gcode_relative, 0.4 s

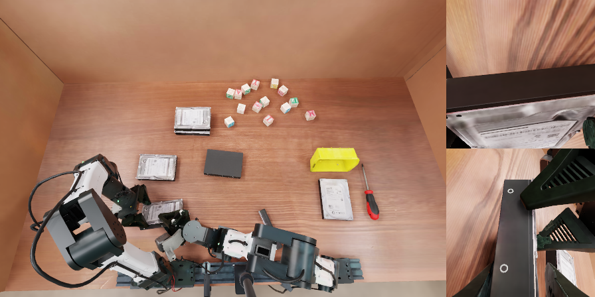R 159 254 61, 33 88 -35, 60 9 79, 36. L 183 311 62, -36 -46 -81, 88 12 -45, 85. Camera 74 56 881, 38 0 -92, -1 -100 0

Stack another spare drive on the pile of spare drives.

T1 G91 G1 X-1.4 Y-4.3 Z0.9 A0.0 B0.3 C-0.1 S0.0
T2 G91 G1 X8.7 Y-3.1 Z23.5 A-0.6 B-7.0 C0.5 S91.0
